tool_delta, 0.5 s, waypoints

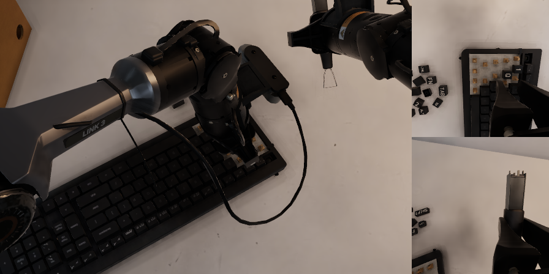R 167 570 475, -12 72 69, 99 -1 17, 24. L 26 619 315, 17 98 9, 50 0 -87, 26. Camera 674, -1 89 45, 100 2 0

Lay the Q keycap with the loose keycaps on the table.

R500500500500500500476 L511502519500499500501
